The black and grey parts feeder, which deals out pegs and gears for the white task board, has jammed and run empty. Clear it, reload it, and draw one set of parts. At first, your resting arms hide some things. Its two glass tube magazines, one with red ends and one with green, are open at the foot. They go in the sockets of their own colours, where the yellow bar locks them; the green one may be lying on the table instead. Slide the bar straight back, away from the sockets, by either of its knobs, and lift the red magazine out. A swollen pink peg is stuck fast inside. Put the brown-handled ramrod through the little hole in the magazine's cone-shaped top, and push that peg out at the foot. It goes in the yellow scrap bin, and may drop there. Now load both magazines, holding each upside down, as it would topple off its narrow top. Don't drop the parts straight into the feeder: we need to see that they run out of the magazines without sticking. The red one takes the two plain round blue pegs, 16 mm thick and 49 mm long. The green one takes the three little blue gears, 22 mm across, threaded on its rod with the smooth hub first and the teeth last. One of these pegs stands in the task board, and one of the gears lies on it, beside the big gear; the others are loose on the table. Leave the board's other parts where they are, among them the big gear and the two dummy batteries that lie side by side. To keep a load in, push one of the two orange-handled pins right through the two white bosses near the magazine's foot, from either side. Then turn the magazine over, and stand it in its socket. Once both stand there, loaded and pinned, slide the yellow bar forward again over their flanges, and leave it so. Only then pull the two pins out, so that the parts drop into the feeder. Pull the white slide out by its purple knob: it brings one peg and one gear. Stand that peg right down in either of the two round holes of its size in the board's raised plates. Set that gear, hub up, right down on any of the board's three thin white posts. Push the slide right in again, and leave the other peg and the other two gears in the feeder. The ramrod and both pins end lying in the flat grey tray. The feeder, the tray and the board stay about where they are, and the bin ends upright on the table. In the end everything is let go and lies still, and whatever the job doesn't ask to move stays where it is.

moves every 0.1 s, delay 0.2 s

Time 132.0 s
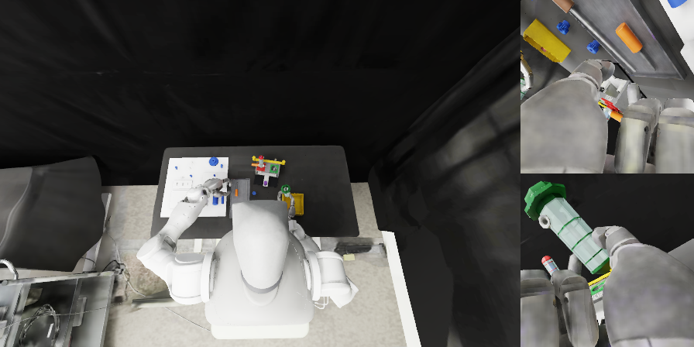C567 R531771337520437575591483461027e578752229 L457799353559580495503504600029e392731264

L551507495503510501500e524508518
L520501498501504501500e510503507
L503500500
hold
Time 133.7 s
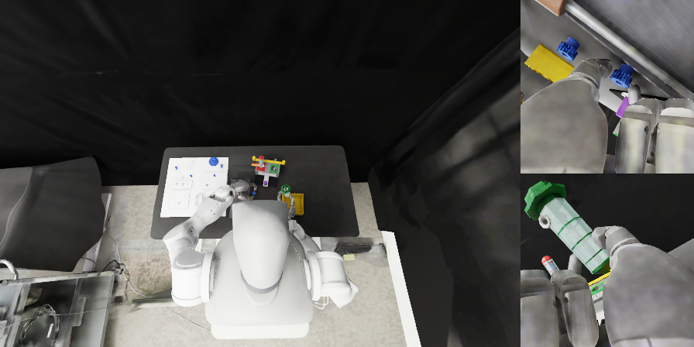C567 R531771337520437575591483461027e578752229 L485811351556582487522500598034e410740275

L501500499500500500465
L500501500500500500484
L500501500500500500484
L500500500500500500484
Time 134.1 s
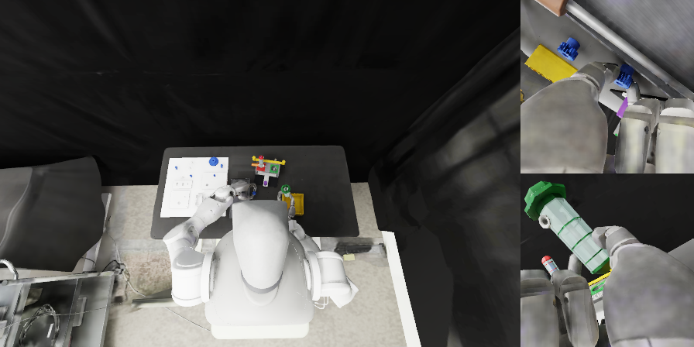C567 R531771337520437575591483461027e578752229 L486811351556582487522500598018e410740275

L500494500
L500488500
L499486500
L499489500
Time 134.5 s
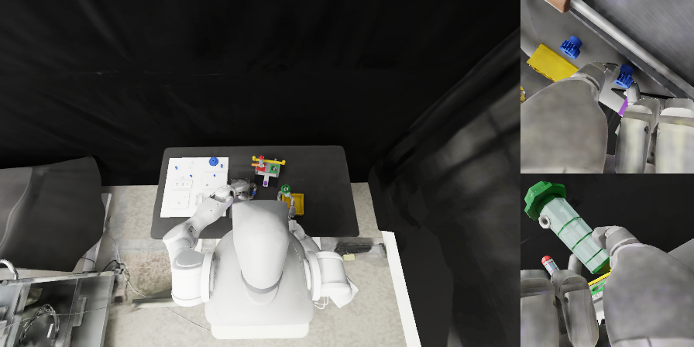C567 R531771337520437575591483461027e578752229 L486810350556582487522500597018e409739275

L499494501
hold
hold
hold
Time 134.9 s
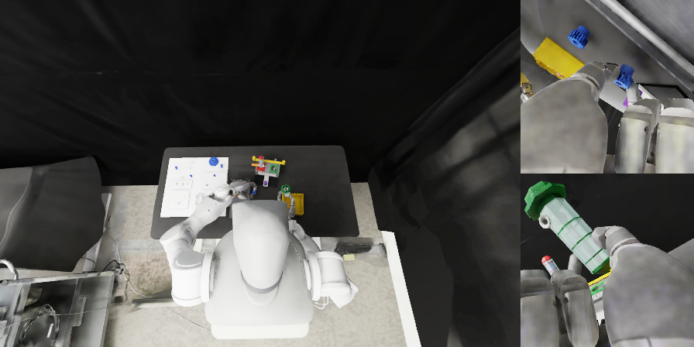C567 R531771337520437575591483461027e578752229 L486806350556582487522500598018e407738275

L511484505500502497490e501498506
L538442514501506492490e504491519
L566394513501513487490e507482534
L577367497501521487490e509473542
L569367473502525490490e510469542
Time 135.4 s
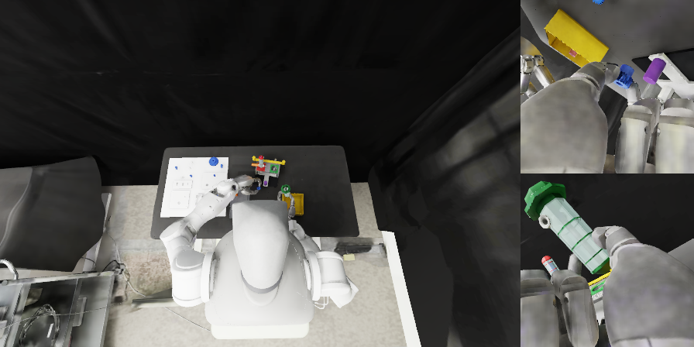C567 R531771337520437575591483461027e578752229 L497789353562577483529498596018e408735280

L550390459503524494490e508470533
L527434467503516498490e506480521
L509477487501506500490e503492508
L502496498
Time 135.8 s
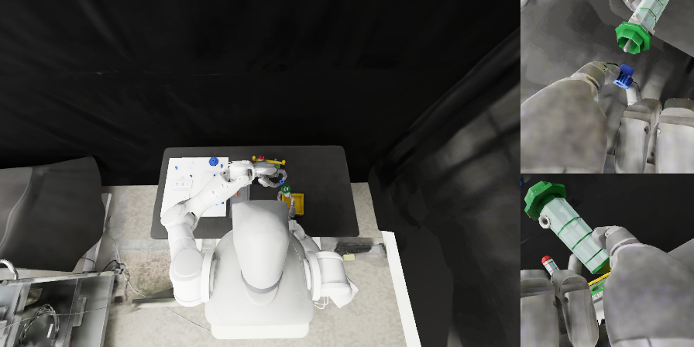C567 R531771337520437575591483461027e578752229 L522740342562569464558491581018e411724295

L500500500
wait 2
L501506500
L502512500
L503514499501500500490
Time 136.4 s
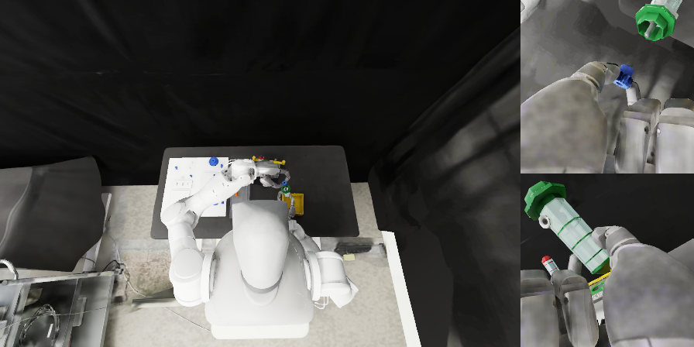C567 R531771337520437575591483461027e578752229 L524736340561570462560491579018e412723296

L503514499
L502513499
L502512499501500499490
L502510499
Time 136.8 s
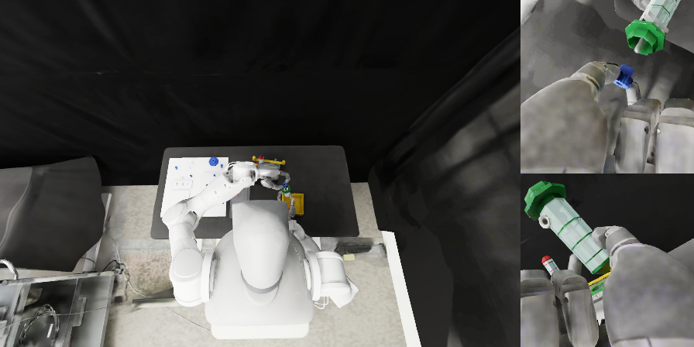C567 R531771337520437575591483461027e578752229 L524742340561570463560490579018e413724296

L501509499
L501508499
L502507499
L502507500
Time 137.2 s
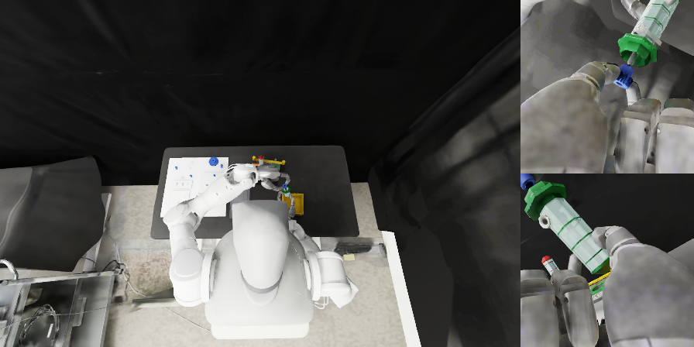C567 R531771337520437575591483461027e578752229 L525746340561570463560489579018e413726295

L501504500
L501504499
L501506499
L501505500
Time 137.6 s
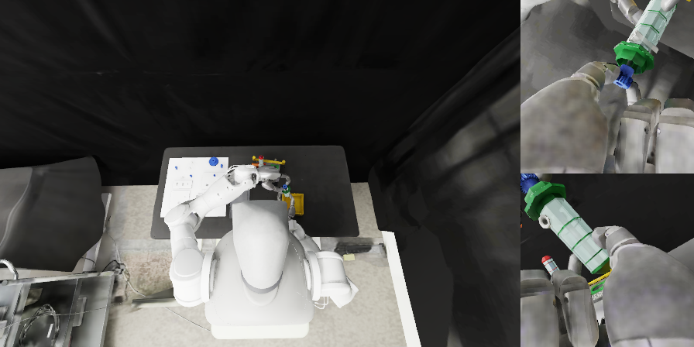C567 R531771337520437575591483461027e578752229 L526749340561570463560489579018e414726295

L501502500
hold
L500500500500500500517
L500500500500500500517
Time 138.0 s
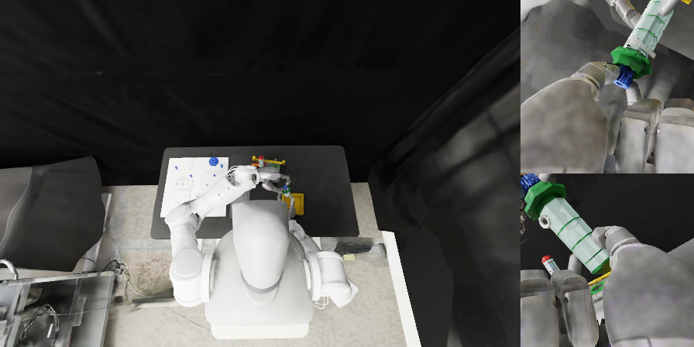C567 R531771337520437575591483461027e578752229 L526750340561570463560489579018e414727294

L500500500500500500513
hold
hold
hold
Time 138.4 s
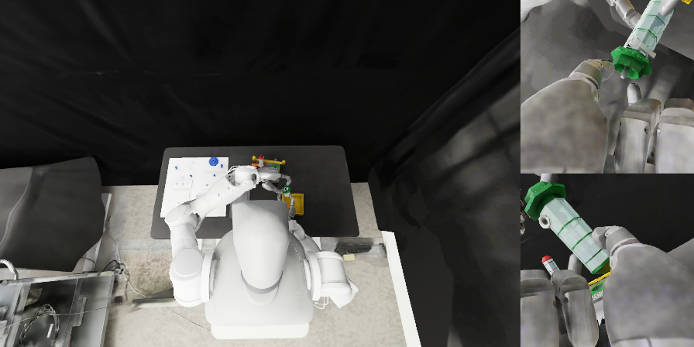C567 R531771337520437575591483461027e578752229 L526750340561570463560489579030e414727294

hold
L499494500
L498488500
L497486501
L497489501
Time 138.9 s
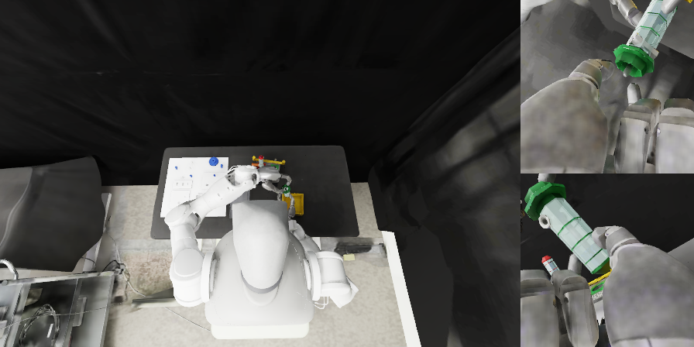C567 R531771337520437575591483461027e578752229 L526749339561570463560489579030e414726295

L498494501
hold
hold
hold
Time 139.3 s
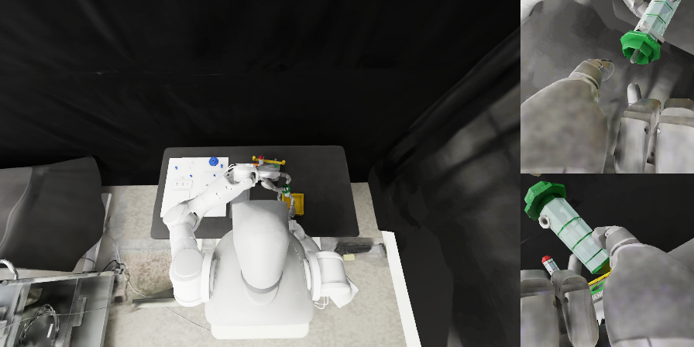C567 R531771337520437575591483461027e578752229 L525745340561570463560489579030e412725295

L488508501504501504500e492496498
L459525502511503511500e473489492
L438535501514504516500e461483486
L446528500510503514500e468485487
L476512500504501506500e487493494
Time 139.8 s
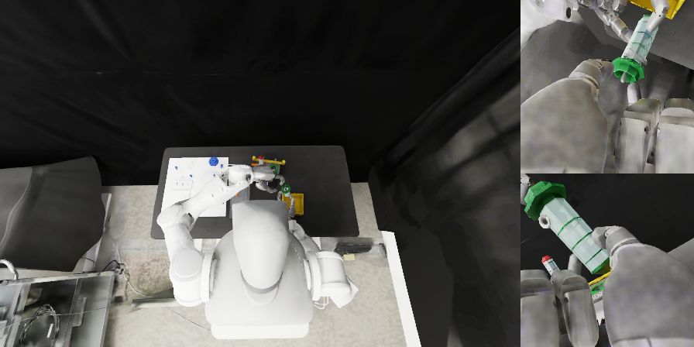C567 R531771337520437575591483461027e578752229 L514752340552580469564487576030e407723293

L495503500
hold
hold
hold
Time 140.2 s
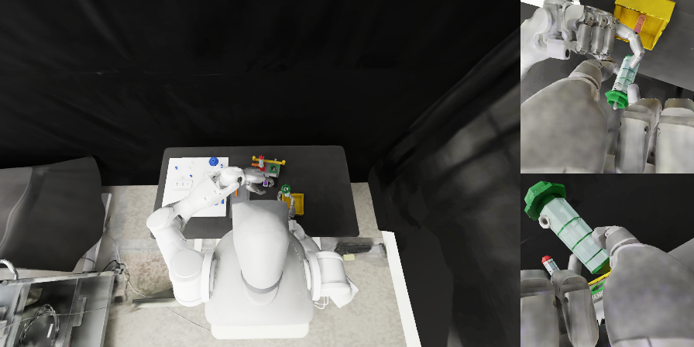C567 R531771337520437575591483461027e578752229 L504757340545586474566488574030e399720289

L497517497500498502500e498503496
L488557487499492505500e493510485
L477595468498486507500e487517471
L469608448497485509500e485518464
L469591441496487508500e487514466
L478557453497492504500e491508476
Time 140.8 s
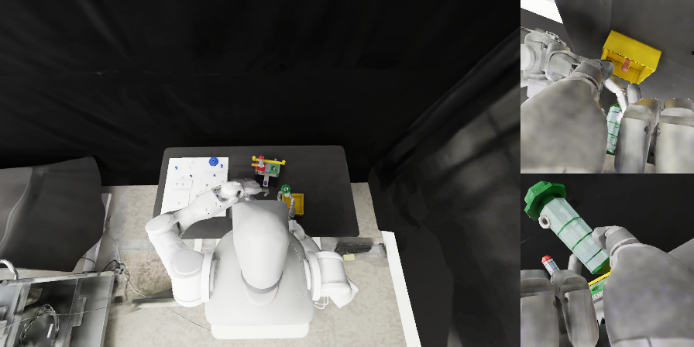C567 R531771337520437575591483461027e578752229 L497785331541589479555494583030e396724282

L491520481499497501500e496502491
L498503497
hold
hold
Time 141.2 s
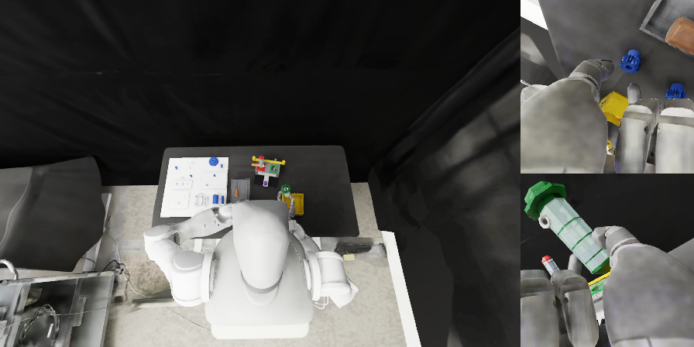C567 R531771337520437575591483461027e578752229 L490805316538590480547500588030e393727274

hold
L500506500500500500505
L500512500500500500505
L501514499
L501510500
L502506500
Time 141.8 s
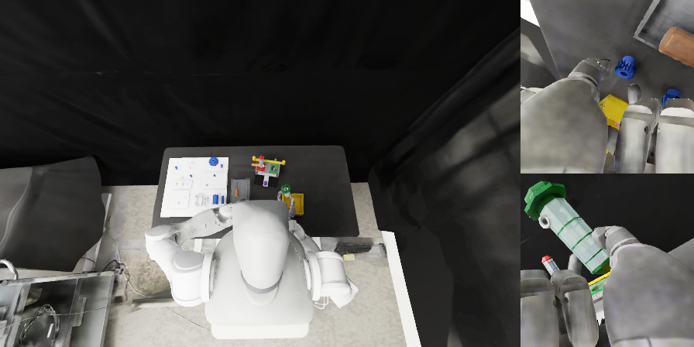C567 R531771337520437575591483461027e578752229 L489809317538591480547500589033e394728274

L501505499
L501502499
hold
L500500499500500500465
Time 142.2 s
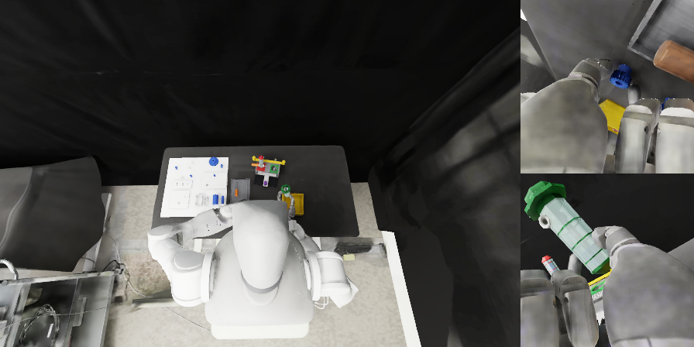C567 R531771337520437575591483461027e578752229 L490811317538590480547500589034e395729274

L500500499500500500465
L500500500500500500485
L500500500500500500485
L500500500500500500485
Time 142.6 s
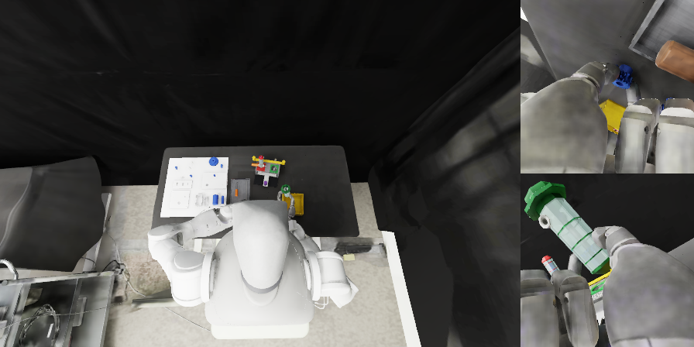C567 R531771337520437575591483461027e578752229 L490811316538590480547500588018e395729274

L500494500
L500488500
L499491501
L496493503
L494491506
L495494506
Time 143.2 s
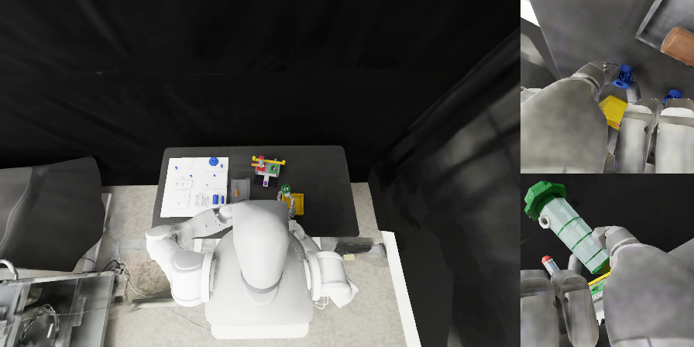C567 R531771337520437575591483461027e578752229 L490808316538590480547500588018e394728274

L497498504
L497500502
L497500502
L498500502
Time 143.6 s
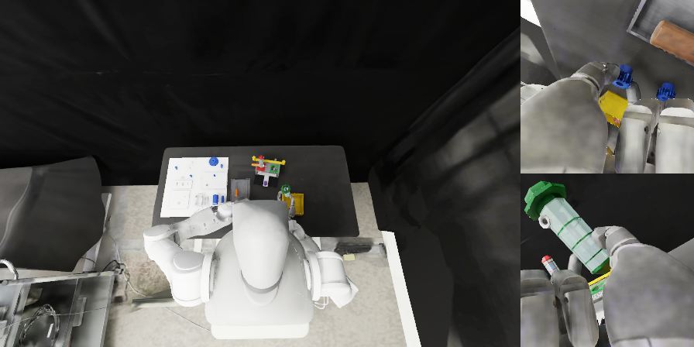C567 R531771337520437575591483461027e578752229 L488806318538590480547500588018e393727274

L498499503
L497499503
L497500503
L498500502
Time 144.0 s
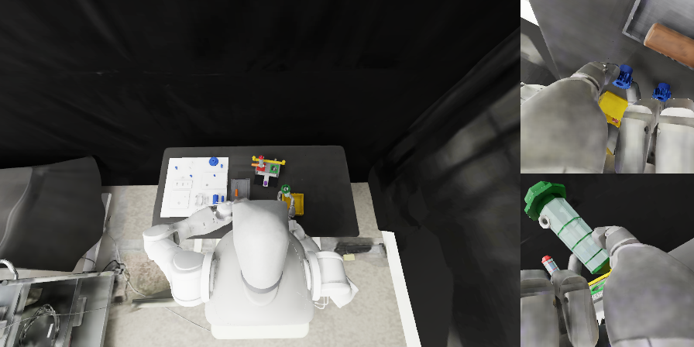C567 R531771337520437575591483461027e578752229 L487806319538590480547500588018e393726274

L498499502
L498499503
L498500503
hold
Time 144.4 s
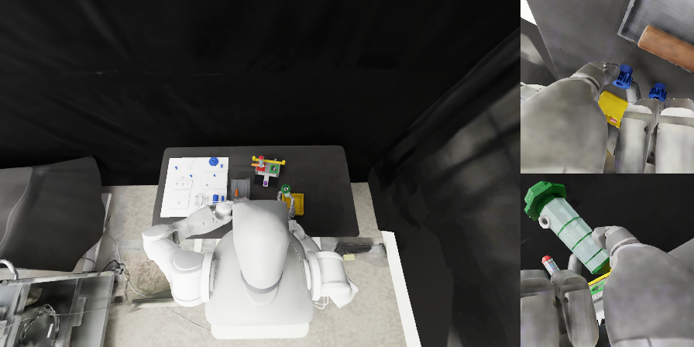C567 R531771337520437575591483461027e578752229 L486806320538591480547500588018e392726274

hold
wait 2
L509487511500500499490e503499506
L533452537500500495490e513497523
L560407558500501491490e524491541
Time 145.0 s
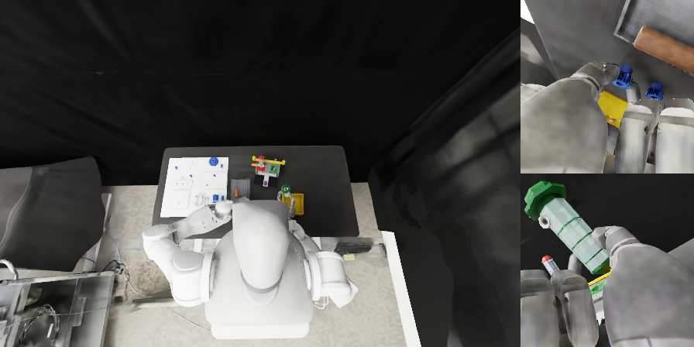C567 R531771337520437575591483461027e578752229 L486805322538590480547500588018e393725276

L575373553500506488490e532483551
L573362529500512488490e534475551
L558378505500514492490e531473542
L534423494500510496490e520480525
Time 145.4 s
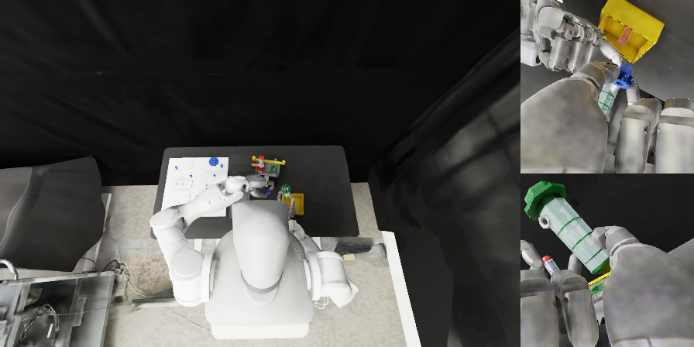C567 R531771337520437575591483461027e578752229 L511763341549584476551495586018e402721291

L513470496501504498490e508492510
L502496500
hold
hold
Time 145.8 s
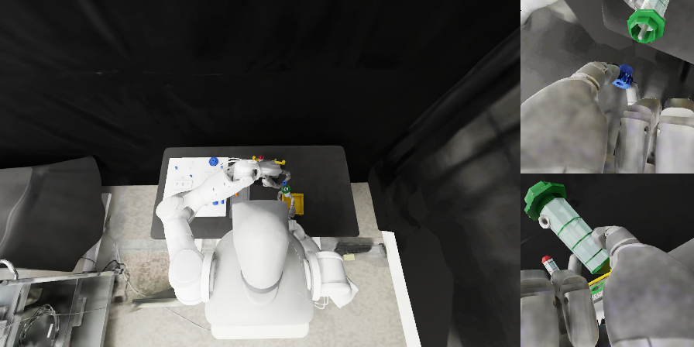C567 R531771337520437575591483461027e578752229 L523736340551581471560491579018e410714301

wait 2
L501506500
L502512499500500499490
L503514498499500498490
L503514499
L503513499500500498490
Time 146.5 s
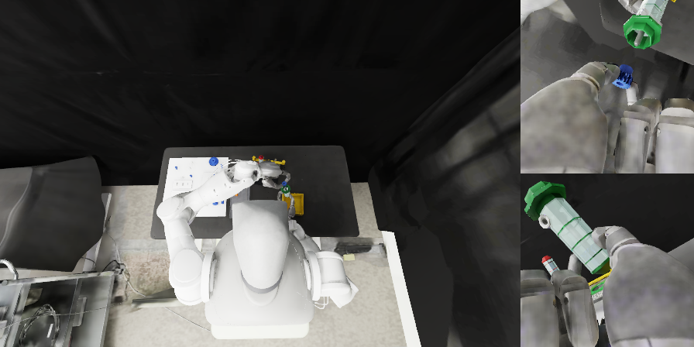C567 R531771337520437575591483461027e578752229 L524739340552580471560490579018e410715300

L502512498
L501510499
L502508499
L502507499
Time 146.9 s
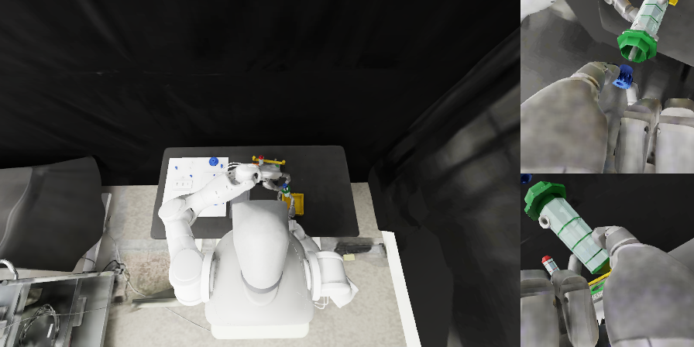C567 R531771337520437575591483461027e578752229 L525745340554579471560489579018e411718299

L502507499
L502507500
L501504500
L501504499
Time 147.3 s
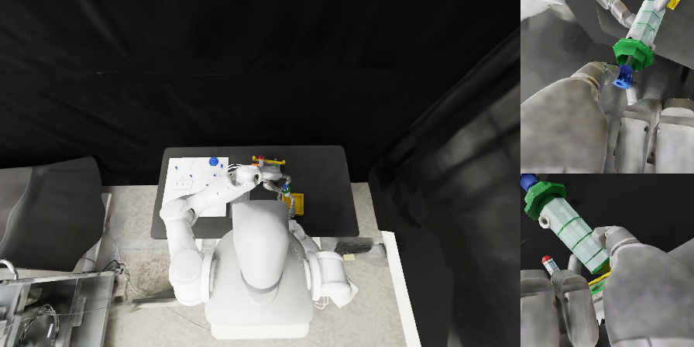C567 R531771337520437575591483461027e578752229 L525748340554579471560489580018e411719299

L501506499
L501505499
hold
hold
